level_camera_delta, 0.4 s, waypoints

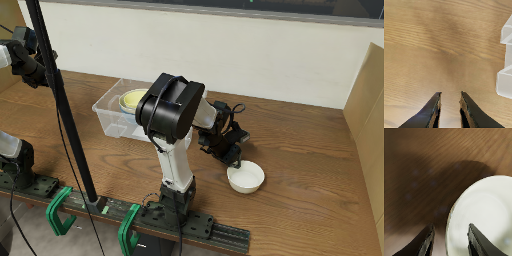R 146 678 673, 51 85 14, 58 -22 -78, 32. L -494 504 893, 6 77 63, 100 0 -10, 20. Camera 728, 0 62 79, 100 -1 0

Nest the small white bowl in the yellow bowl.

R499504501499499500501 L500500500500500500501
